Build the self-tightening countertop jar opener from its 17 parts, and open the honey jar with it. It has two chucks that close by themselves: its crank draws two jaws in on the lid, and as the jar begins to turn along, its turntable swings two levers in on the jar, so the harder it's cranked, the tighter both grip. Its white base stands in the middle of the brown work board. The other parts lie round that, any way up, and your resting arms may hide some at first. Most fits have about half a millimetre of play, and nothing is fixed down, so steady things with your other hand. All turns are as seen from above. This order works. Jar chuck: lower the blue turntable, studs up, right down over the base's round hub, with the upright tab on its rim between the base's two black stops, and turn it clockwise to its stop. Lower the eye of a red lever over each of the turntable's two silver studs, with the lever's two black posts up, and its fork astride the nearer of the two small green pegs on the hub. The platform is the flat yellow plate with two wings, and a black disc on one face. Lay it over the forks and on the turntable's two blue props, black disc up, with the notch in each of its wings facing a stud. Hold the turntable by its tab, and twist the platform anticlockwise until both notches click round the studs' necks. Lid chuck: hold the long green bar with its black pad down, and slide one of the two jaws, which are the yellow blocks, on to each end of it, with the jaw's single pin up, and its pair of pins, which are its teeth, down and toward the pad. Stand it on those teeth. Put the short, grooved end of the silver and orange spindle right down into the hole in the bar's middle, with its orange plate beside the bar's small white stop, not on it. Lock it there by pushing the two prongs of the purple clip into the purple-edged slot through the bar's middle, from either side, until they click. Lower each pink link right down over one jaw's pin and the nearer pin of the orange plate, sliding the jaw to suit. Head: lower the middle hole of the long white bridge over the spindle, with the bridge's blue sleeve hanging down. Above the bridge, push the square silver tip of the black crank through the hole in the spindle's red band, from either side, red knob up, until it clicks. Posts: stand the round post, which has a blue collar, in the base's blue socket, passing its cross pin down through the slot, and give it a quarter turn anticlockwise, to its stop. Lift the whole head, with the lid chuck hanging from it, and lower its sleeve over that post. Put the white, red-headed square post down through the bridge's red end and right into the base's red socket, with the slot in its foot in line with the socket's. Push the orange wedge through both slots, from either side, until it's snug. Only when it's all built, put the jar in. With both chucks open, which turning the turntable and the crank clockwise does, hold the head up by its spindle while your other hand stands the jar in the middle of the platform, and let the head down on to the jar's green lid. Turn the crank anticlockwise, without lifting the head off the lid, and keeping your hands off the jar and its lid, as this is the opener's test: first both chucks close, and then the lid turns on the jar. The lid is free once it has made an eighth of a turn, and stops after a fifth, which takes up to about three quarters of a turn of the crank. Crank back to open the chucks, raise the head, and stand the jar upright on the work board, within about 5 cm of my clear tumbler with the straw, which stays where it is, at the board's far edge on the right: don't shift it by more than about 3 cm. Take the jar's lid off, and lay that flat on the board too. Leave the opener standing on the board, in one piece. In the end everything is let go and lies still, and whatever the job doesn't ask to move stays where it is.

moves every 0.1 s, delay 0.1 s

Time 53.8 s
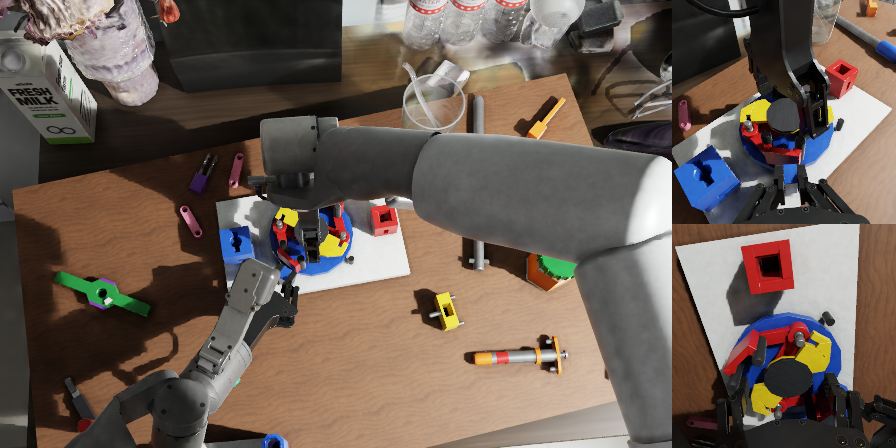C572 R490734328501600500508500400071e547625294 L482735313540550577589500454012e398662222

R500506498
R500506499e504511501
R500504499e504509501
R499502498
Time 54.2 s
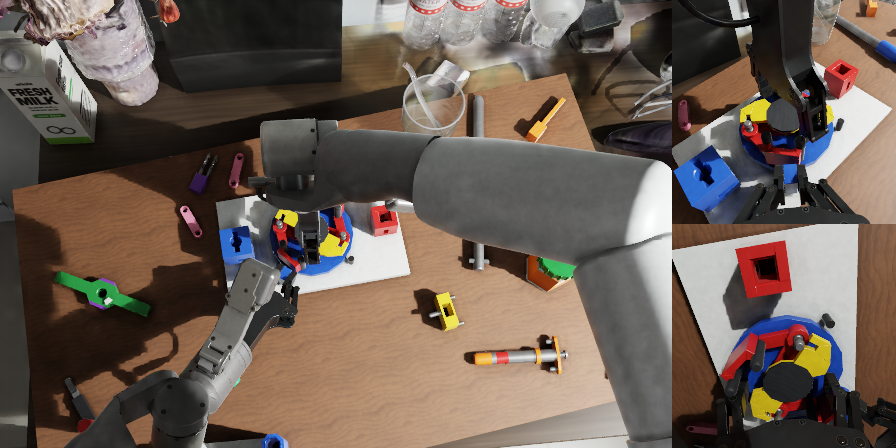C572 R490735327501600500507500400071e548628294 L482735313540550577589500454012e398662222

R500500499500495500500
R500500500500490500500
R500500500500488500500
R500500500500488500500
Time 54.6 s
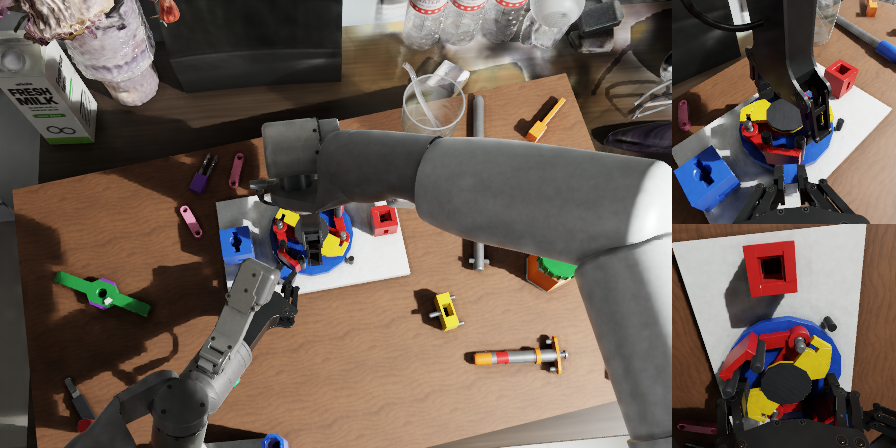C572 R490735327501600499515499401071e548628294 L482735313540550577589500454012e398662222

R500500500500488499500e503503501
R500500500501488499500e504504501
R497501497499489501500
R499500498499488501500
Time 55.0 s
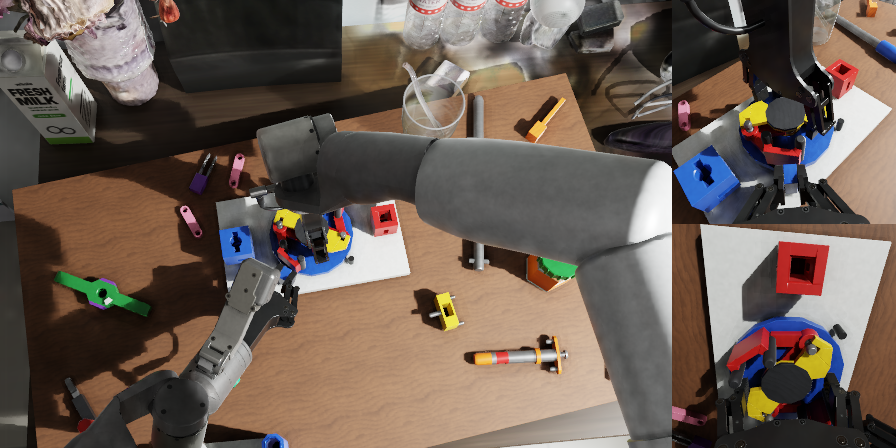C572 R490735328501600500532499405072e548628294 L482735313540550577589500454012e398662222

R501500500500488500500
R501500501501488499500
R501500501501493499500
hold
